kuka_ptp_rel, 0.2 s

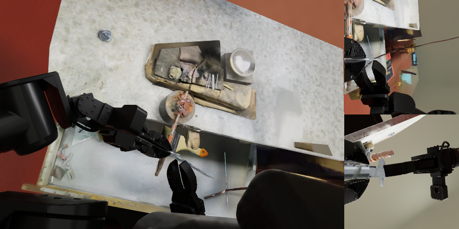R joints 54 -20 21 -108 85 -16 -60, 146 -45 66, 83 45 32, -7 -49 87, 24. L joints 0 68 -38 -135 28 4 -44, 177 11 97, -20 -92 -35, -98 21 0, 3. Camera 112 236 722, 23 -34 -91, 13 -92 37

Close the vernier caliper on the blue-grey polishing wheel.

R: GRIP(0.0)
L: PTP_REL {A1 -0.13, A2 -0.30, A3 -0.18, A4 -0.09, A5 -0.16, A6 0.34, A7 0.06}
L: GRIP(0.0)
